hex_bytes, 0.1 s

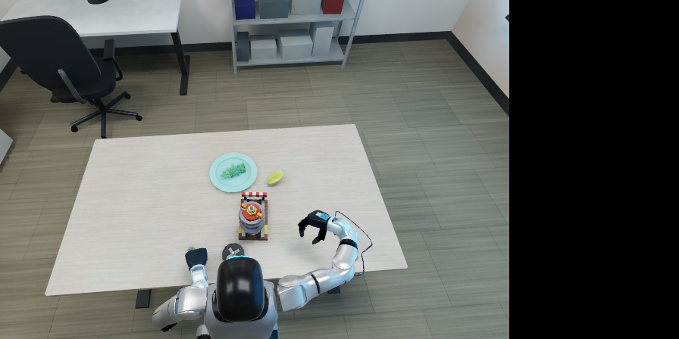R 198 1065 398, -47 57 -67, -81 1 59, 38, tips -56 58 113, -53 104 120, -62 49 36. L -224 1202 335, 0 100 -2, -2 2 100, 31, tips 2 62 124, 3 102 131, 42 42 54. Camera 1215, -1 83 56, 100 1 0

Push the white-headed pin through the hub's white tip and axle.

800800800800800800900800800800800800800800800800800800800800800800B5D8008008007FB7EF7FC800800800
